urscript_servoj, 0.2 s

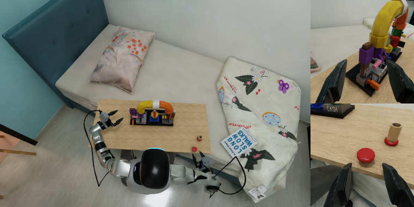R joints 15 -85 78 18 103 -87 37, 153 -293 116, 91 34 -25, 34 -94 -1, 47. L joints -18 27 31 19 -23 8 -77, 329 221 264, 67 -74 0, -74 -67 0, 61. Camera -105 -14 1226, 48 1 -87, 6 -100 2
servoj([0.2618, -1.4838, 1.3609, 0.3086, 1.7955, -1.5131, 0.6388]) # right
rq_move(104) # right
servoj([-0.3227, 0.4732, 0.5493, 0.3296, -0.3967, 0.1416, -1.3496]) # left
rq_move(60) # left

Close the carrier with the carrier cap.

servoj([0.2669, -1.4997, 1.3411, 0.3078, 1.7621, -1.4891, 0.6273]) # right
rq_move(100) # right
rq_move(63) # left
